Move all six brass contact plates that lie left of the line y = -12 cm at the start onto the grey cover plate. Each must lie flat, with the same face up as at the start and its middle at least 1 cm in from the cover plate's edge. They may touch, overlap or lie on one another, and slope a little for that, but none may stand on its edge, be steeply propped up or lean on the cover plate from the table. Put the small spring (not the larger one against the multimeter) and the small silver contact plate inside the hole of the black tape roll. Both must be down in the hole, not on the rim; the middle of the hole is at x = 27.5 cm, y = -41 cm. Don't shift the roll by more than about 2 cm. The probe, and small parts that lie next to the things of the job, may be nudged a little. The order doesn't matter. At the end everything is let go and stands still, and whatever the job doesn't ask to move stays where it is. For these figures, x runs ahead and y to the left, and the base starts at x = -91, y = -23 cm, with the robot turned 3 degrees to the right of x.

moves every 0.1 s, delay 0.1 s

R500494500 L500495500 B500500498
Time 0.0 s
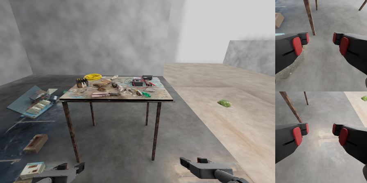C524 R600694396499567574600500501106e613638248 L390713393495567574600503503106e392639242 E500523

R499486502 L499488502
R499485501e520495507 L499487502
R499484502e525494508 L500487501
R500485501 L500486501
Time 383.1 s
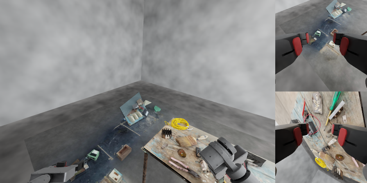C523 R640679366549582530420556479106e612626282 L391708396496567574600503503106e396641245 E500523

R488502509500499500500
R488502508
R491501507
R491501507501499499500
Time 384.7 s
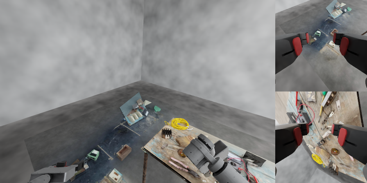C523 R627681376549581532421557478106e602623288 L391708396496567574600503503106e396641245 E500523

R497500502
R498500502
R497501502500499500500
R497501502
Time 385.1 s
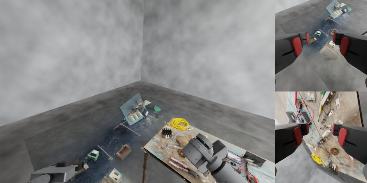C523 R626681377549581532421557477106e601622289 L391708396496567574600503503106e396641245 E500523

R497500502
R497500502
R496501502
R497501502
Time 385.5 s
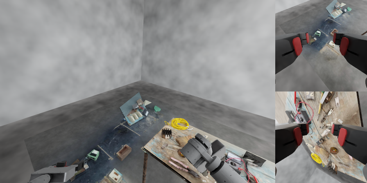C523 R625682377549581532421557477106e601622289 L391708396496567574600503503106e396641245 E500523

R497500503e504498502
R497500503e505497503
R497500502
hold
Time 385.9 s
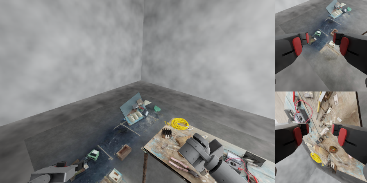C523 R623682378549581532421557477106e601621290 L391708396496567574600503503106e396641245 E500523

hold
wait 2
R503505497501503500500
R506509494502506500500
R507510494501507500500
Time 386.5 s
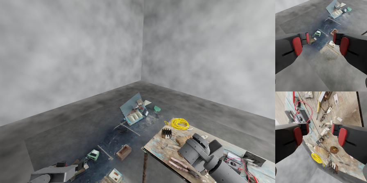C523 R624684377550580532420557481106e601621290 L391708396496567574600503503106e396641245 E500523

R507511494501507500500
R506510494501506500500
R506509494501506500500
R506511494501507500500
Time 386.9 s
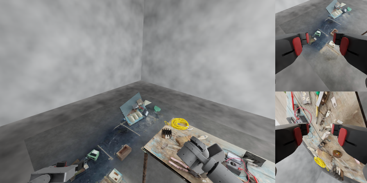C523 R627687375553580528419558489106e600622289 L391708396496567574600503503106e396641245 E500523

R504507497501505500500
R501504499
R499504500e506499501
R497505499e505498502
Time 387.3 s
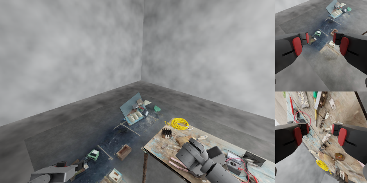C523 R627691374554580526418557494106e599623288 L391708396496567574600503503106e396641245 E500523

R495506498
R496503496500492500500
R498501493499485500500
R498501494499483500500
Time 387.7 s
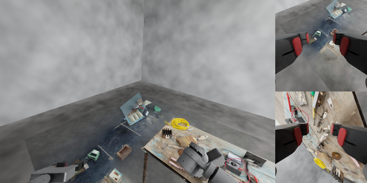C523 R625692374552580531419557488105e603624285 L391708396496567574600503503106e396641245 E500523

R498501498500483500500
R498501499500483500500
R497501499500483500500
R496501499500482499500
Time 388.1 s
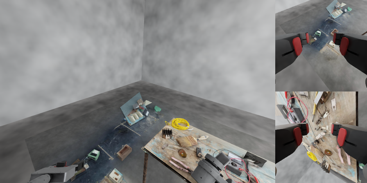C523 R625692373542580543425557468106e614630275 L391708396496567574600503503106e396641245 E500523

R495501499499482499500
R495502498499483500500
R495502498500484500500e521502476
R494501498500485500500e519501477
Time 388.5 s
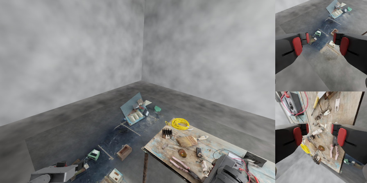C523 R622692373530580553436558449106e626631265 L391708396496567574600503503106e396641245 E500523

R493500498500485500500
R493501497499484500500
R493501497499484500500
R492501497500484500500
